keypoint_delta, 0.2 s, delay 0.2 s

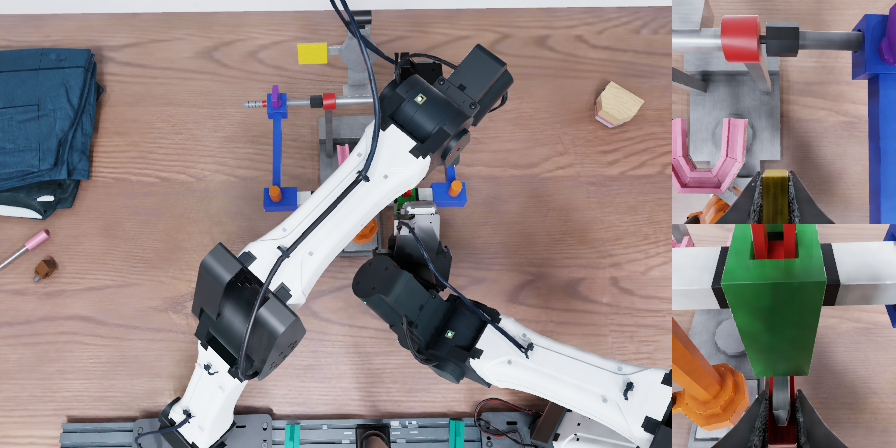R 94 763 261, -3 51 86, 100 1 3, 12. L 95 687 365, -3 89 46, 100 2 2, 11. Camera 891, 0 94 33, 100 0 0

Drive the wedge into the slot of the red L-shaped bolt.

R500500500512500500487500499 L497493500489498504512498505
